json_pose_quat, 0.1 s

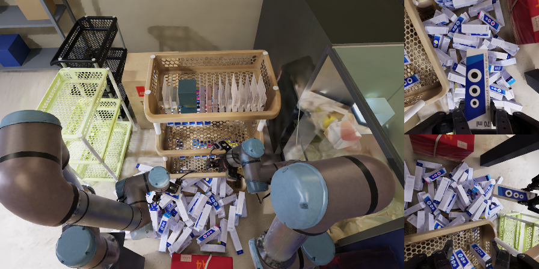R 354 -73 46, 15 46 -88, 1 89 46, 63. L 285 178 -34, 21 14 -97, -92 35 -15, 41. Camera -114 -22 1028, 56 0 -83, -1 -100 -1
{"right": {"position": [0.354, -0.073, 0.046], "rotation": [0.073, 0.023, 0.968, 0.237], "gripper": 0.063}, "left": {"position": [0.285, 0.178, -0.034], "rotation": [0.127, -0.569, 0.812, -0.001], "gripper": 0.041}}

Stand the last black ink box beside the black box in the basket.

{"right": {"position": [0.352, -0.075, 0.047], "rotation": [0.069, 0.028, 0.969, 0.235], "gripper": 0.062}, "left": {"gripper": 0.001}}
